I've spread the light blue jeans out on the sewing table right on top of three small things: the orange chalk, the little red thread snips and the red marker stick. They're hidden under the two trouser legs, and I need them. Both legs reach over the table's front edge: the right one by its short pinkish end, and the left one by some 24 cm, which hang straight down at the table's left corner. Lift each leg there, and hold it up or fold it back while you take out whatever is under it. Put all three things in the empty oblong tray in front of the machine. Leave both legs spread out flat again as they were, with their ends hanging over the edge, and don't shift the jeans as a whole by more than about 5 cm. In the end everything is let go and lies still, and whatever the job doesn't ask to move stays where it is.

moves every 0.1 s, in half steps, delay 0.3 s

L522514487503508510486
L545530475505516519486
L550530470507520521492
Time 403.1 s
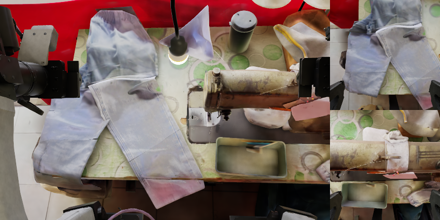C566 R569629321503588547600498497090 L435629325501588547600501497090

L548522469512518525500
L543522475516516526500
L539524478512514525500
L539526478514512526500
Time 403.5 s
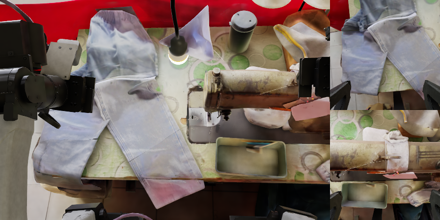C566 R569629321503588547600498497090 L443635321500589546599508485076

L541526480516512528500
L537524478514510524500
L535522479516508524500
L537524478518508526500
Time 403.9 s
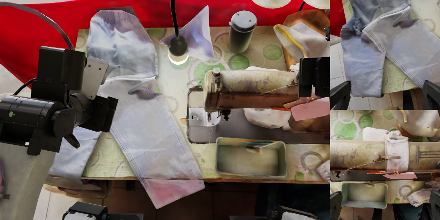C566 R569629321503588547600498497090 L452640316496587550594521472076

L535524479516508524500
L533526479516508524500
L535524479518506526500
L534524481516506524500
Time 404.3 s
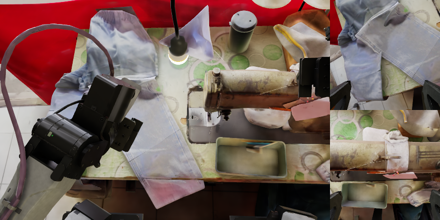C566 R569629321503588547600498497090 L462647310492584554585534460076

L535528479516506526500
L531532475516506528500
L527528476516508524500
L522532470514510526500
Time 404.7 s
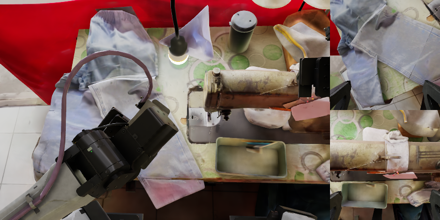C566 R569629321503588547600498497090 L471651305490580559575545452076

L519534467516510528500
L516530471514510526500
L511534466516512528500
L509536462516512528500
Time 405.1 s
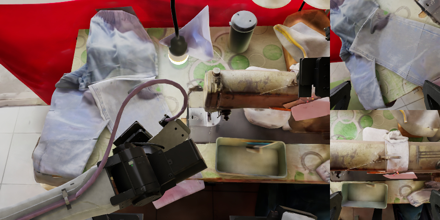C566 R569629321503588547600498497090 L479658300487575564563556447076

L505530465516512526500
L498534462516512528500
L494534458516514528500
L492530461516514528500
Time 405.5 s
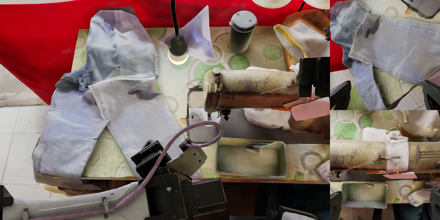C566 R569629321503588547600498497090 L486666292486571569549566443076

L490534459517516530500
L488534457519516530500
L486532460516516528500
L486536460516516528500
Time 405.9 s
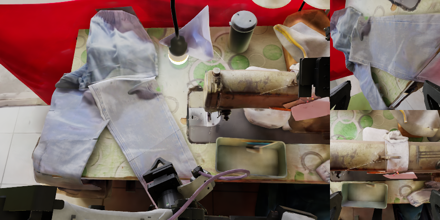C566 R569629321503588547600498497090 L489673285485567573535572441076

L486540460516516526500
L486546458516516528500
L484556460516512524500
L483562466515510520500
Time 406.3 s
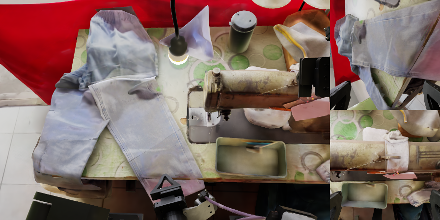C566 R569629321503588547600498497090 L490681276486560578518579442076

L483560470513508516500
L482564476512506514500
L481568481514504510500
L484564488515500508500
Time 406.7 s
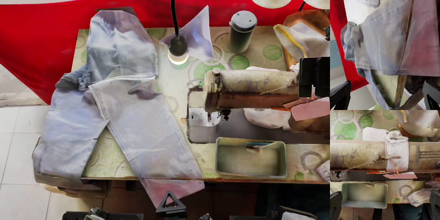C566 R569629321503588547600498497090 L490692268488553584501584446076

L489558494514498502500
L494550499514496498500
L494546501516498500500
L492544503518498501500
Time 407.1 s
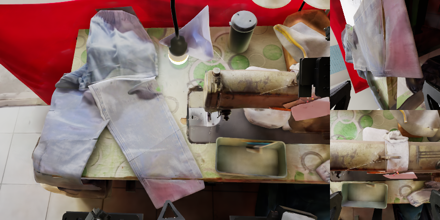C566 R569629321503588547600498497090 L488704265488548587494587451076

L493542505518500501500
L493534521518500501500
L493524535520500501500
L495508551519502503500
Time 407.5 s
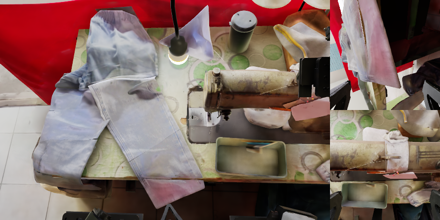C566 R569629321503588547600498497090 L488715264487544589496589455076

L497494563517502504500
L498484571515504504500
L497480573515506508500
L499468563511508508500
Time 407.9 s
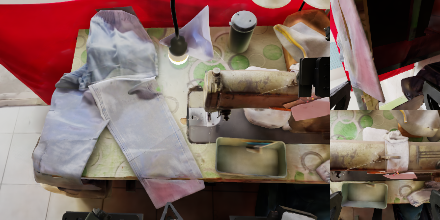C566 R569629321503588547600498497090 L488721267487540591499591459076

L506458554507510507500
L509442533499510506500
L511430517493510507500
L507428509479510509500
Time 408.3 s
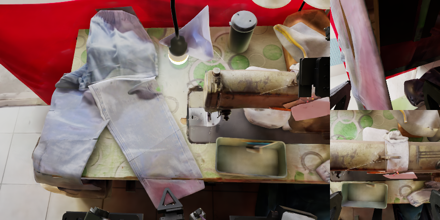C566 R569629321503588547600498497090 L487721276484537591500593462076

L497428509469508511500
L489450510476506514500
L487474506487506518500
L486496502497506521500
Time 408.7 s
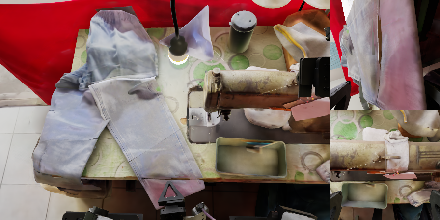C566 R569629321503588547600498497090 L489712280489545588502589454076

L481498505501502518500
L481496505502500516500
L481496505502500514500
L481494505502500512500
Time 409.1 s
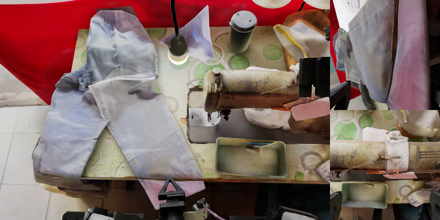C566 R569629321503588547600498497090 L490708280490553584500585447076

L484494504503500510500
L486494504503500508500
L490496503
L496498503
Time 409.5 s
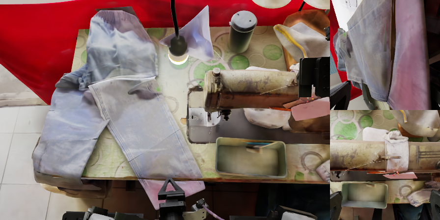C566 R569629321503588547600498497090 L488708280489553584496584446076

hold
hold
hold
R500500500500500500460 L500500502500500498460
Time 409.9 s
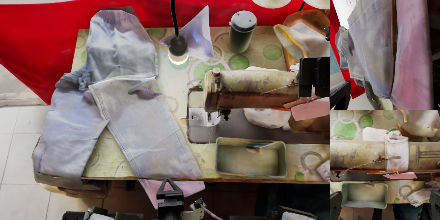C566 R569629321503588547600498497090 L487707280487552584494585447076

R500500500500500500460 L500498502500500498460
R500500500500500500477 L502498502500500498460
L506498499500500498463
L508498499500500498473
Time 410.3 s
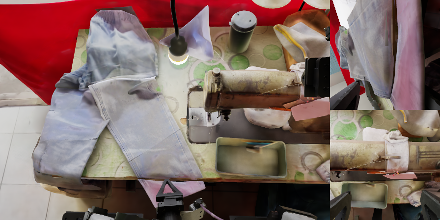C566 R569629321503588547600498497061 L487707281487552585493585447046

L508498499
L508498499
L506498499
L506498499
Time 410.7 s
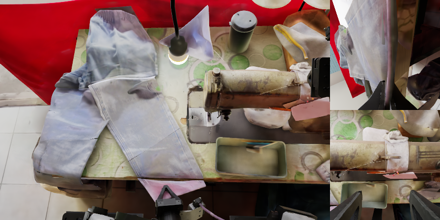C566 R569629321503588547600498497048 L486707281486552584494584447002

L503476504500502500498
L497452507498504500498
L494438513496504499498
L485434518494504501499
L477444524495506505499
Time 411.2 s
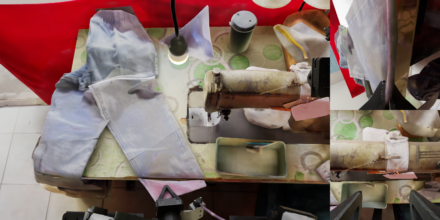C566 R569629321503588547600498497048 L487707281486552584494584447002

L474450526495508507499
L472454528495508507499
L472456530495508509499
L472460532495508509499
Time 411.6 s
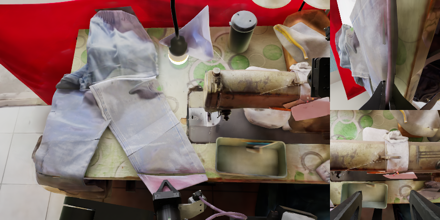C566 R569629321503588547600498497048 L487698283489556582500582443002

L470462533495508509499
L472464532495508507499
L472466530495508507499
L474468530495508507499
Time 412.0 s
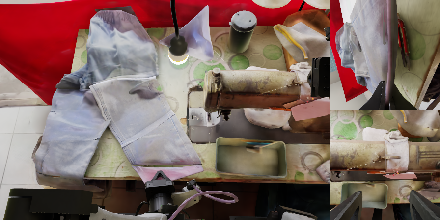C566 R569629321503588547600498497048 L483690288491560580503580440002

L476472528493508505499
R479512481500488500500 L479478523493510505499
R458524462500476500500 L483484519491510505499
R446528451500468500500 L488492514491510505499
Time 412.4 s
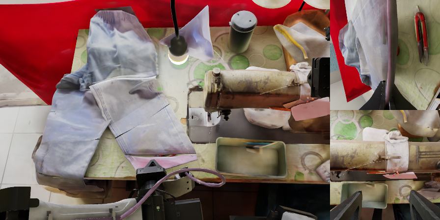C566 R569629321503588547600498497048 L479682294492561579504579439002

R435520445502462502500 L490492514492508503499
R434520447504460501500 L492490515492508499499
R436526449502462502500 L496488515493508497499
R434532451500460502500 L497484519493506495499
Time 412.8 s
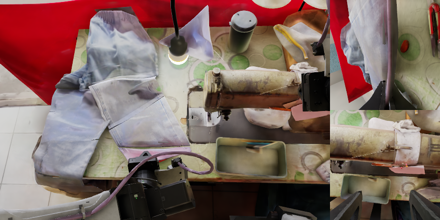C566 R565633316500589545600498504048 L476678298492563577504578437002

R432534453500458502500 L499480520495506495499
R437532459501462504500 L501478520495506493499
R438538463503462504500 L504470524496506488499
R436542467503462504500 L502466526496506488499
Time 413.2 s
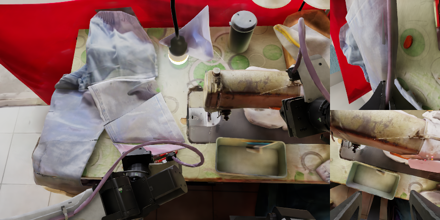C566 R554638307490589544597498525048 L472676300492566575502575434002

R439542473503464504500 L504466526498506488499
R439546481503464504500 L504464528500506488499
R439550487503464504500 L504462530500506488499
R440550489503464504500 L507460531502506488499
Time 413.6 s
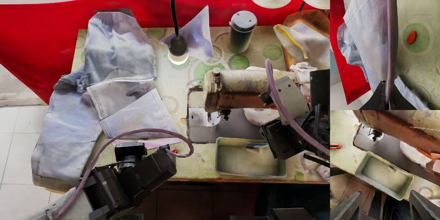C566 R545645301481589541590499544048 L469673303493569572503572431002

R441552495505466505500 L505454536502506486499
R439554501507466505500 L504452538504506485499
R446550504505468505500 L506452538504506485499
R445550508505468505500 L504448542506506485499
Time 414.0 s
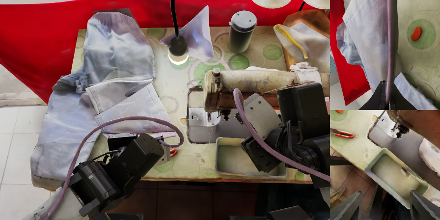C566 R536655297474590535580500560048 L466670306494572569504570428002

R441552511505466507500 L501444548506506485499
R453538507505474505500 L506450542506506487499
R454536505505474505500 L503450546508506487499
R454536507505474507500 L499450551506508487499
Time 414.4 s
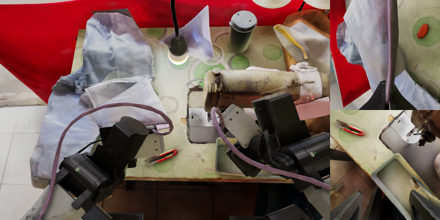C566 R529663297469590531571500571048 L463666310495574568506568427002

R452542503505472505500 L491440564506506485499
R454544501501472506500 L488434570508506485499
R456534503503476506500 L485436575508508485499
R462526504503480508500 L484442571506508485499
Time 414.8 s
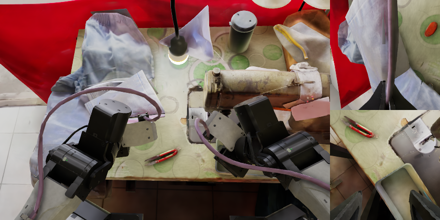C566 R522672297465590526559500580048 L459660315498576565510565425002

R470518502503484506500 L493448562508510487499
R478512499503486506500 L496452555510508488499
R481510497501488504500 L497456551512506488499
R485510494501490504500 L497456549513506490499
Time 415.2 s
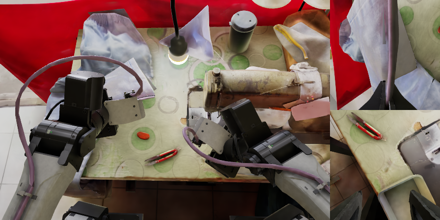C566 R517678298462590522551500586048 L454656323499579562515561422002

R487510492499490504500 L499458549515504490499
R489508492498492502500 L501460544515504492499
R489506492496492503500 L500462542515504492499
R491508491496492503500 L500460542517504493499
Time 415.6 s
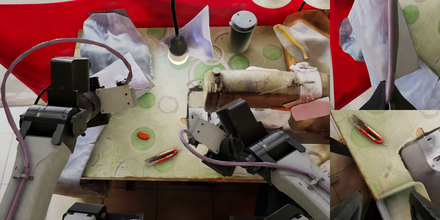C566 R515680299460589522548499588048 L451653328502581559517558420002

R491506491496494503500 L500460542517502493499
R491506491498494502500 L500460542517502493499
R492506489496494503500 L502460540517502493499
R494506489496494503500 L504462538517502493499
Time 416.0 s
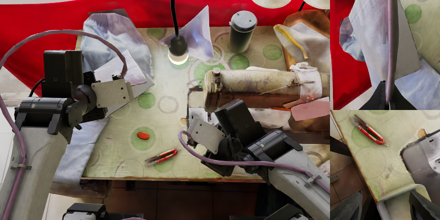C566 R514681299460589522546499589048 L449652331503581558518557420002

R496506488496496503500 L507466533518502495499
R497506490 L507466531518502495499
R497504490 L507466531518502495499
R497502492 L507466531518502495499
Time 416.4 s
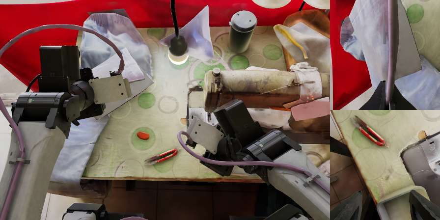C566 R513681299459589522545499589048 L448651332503582558519556420002

R497500494 L506470529518504495499
R497502496 L508474527516502496499
R499502496 L509478523514504496499
L511482519512504496499
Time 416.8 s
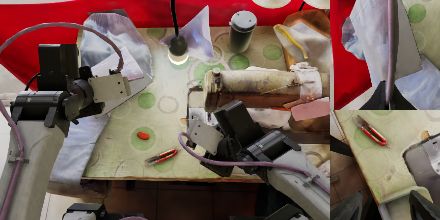C566 R513681298458589520544500590048 L448650333503581559519557420002

L510486515510504497499
L509490509506504497499
L509494505504504497499
L506498501
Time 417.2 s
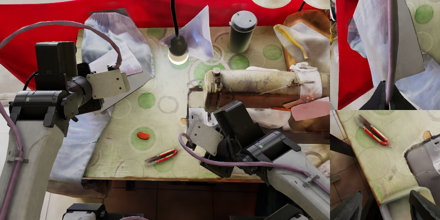C566 R513682298458589520544501590048 L448648335503578562520561423002

L506500499
L506502497
L506502497
L503502495
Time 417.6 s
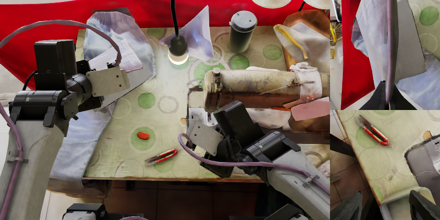C566 R513682298458589520544501590048 L448647336503577564520562425002

L501502496
L501502496
L499502496
L499502496
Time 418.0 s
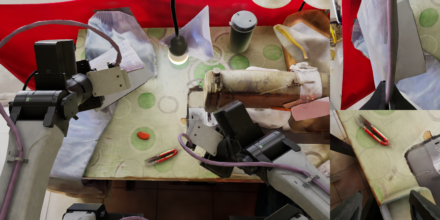C566 R513682298458589520544501590048 L448647336504576564520562425002

L499502496
L499502496
R487516506499484494500 L499502496
R473532512500468488500 L499502496
R461544520500454484500 L499502496
R452536531506448487500 L499502496
R448526542511446490500 L499502496
R448528542511444490500 L500502498
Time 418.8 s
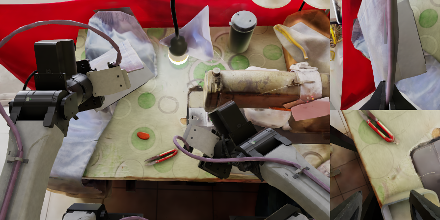C566 R512687296461591512536503593048 L448647336505576564520562425002

R449534538508444489500 L500504498
R452538533508444487500 L500504498
R458538530508446487500 L500504498
R466534527506452487500 L500504498
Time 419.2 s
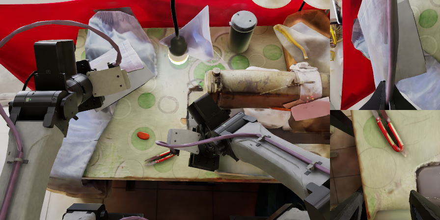C566 R504694300466594502511502599048 L449647336505576564520562425002

R473528524506460487500
R487518518505472491500 L500504498
R492516513502476490500
R496516511501480490500
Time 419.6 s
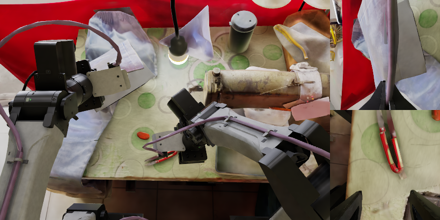C566 R497700304471596496485500599048 L449647336505576564520562425002

R493518509500480488500
R497518507498482488500
R499518504498482488500
R499518504498484488500
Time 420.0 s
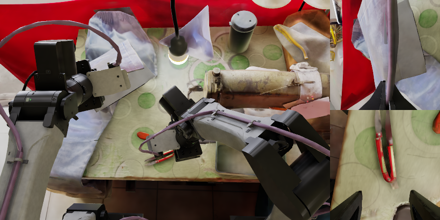C566 R494702306474596495475498597048 L449647336505576564520562425002

R499518504498484488500
R502514502499488490500
R506510501497494492500
R510506499497496492500
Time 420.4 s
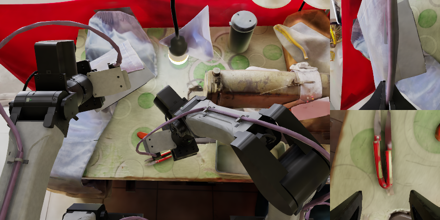C566 R492704307476597494467498594048 L449647336505577564520562424002

R510506499497498492500
R510506499497498492500
R508506501497498492500
R508506499497498494500
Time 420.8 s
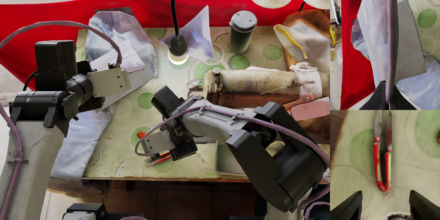C566 R491705307478597493463498593048 L449647336505577564520562424002

R506504499
R506502499
hold
hold
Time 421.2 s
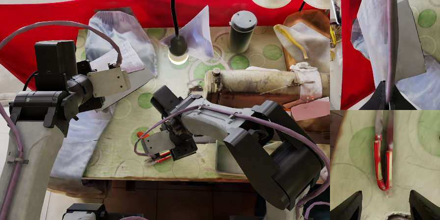C566 R492705307480598492462500593048 L449647336505577564520562424002

hold
hold
hold
R487514496500506500500
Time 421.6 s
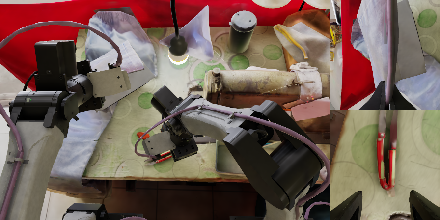C566 R493706307481598491462501592048 L449647336505577564520562424002

R481526493500508500500
R474532492502512500500
R477522495502510502500
R479518497503510504500
R486520498502510502500
R485522494502510502500
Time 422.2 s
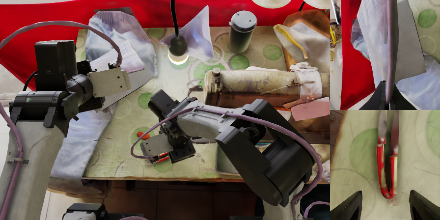C566 R491708306482598491463502593048 L449647336505577564520562424002

R487522492500510502500
R487520492500510502500
R491522491500510500500
R490522489500508500500
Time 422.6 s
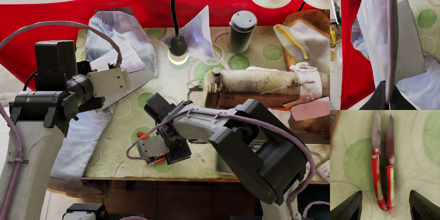C566 R488711306481598492467501594048 L449647336505577564520562424002

R494518489500506500500
R497512492
R501508494
R501508494
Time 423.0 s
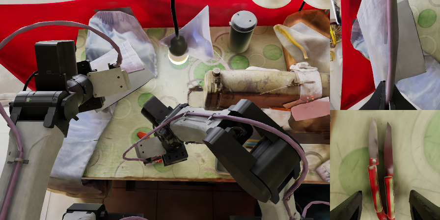C566 R486713305481598493469501595048 L449647336505577564520562424002

R503508493
R501508494
R501508494
R499504496
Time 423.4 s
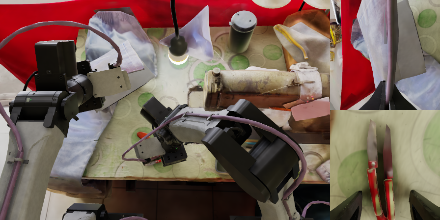C566 R486713305480598493470501595048 L449647336505577564520562424002

hold
hold
hold
hold
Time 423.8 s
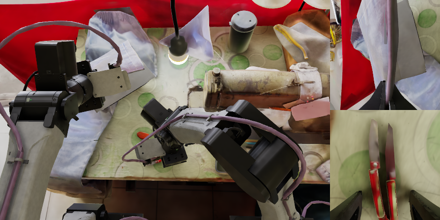C566 R486714305481598493471501596048 L449647336505577564520562424002

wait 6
R500502498500500500462
R500502498500500500462
R501502496500500500480
R503502495500498500490
R503502495500500500490
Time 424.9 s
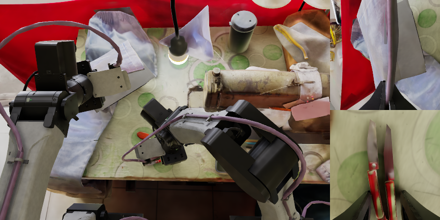C566 R486714305480598494471500596025 L449647336505577564520562424002

R503502495500500500490
R512484498
R518464499
R542436498504504499490
R561408499510508501490
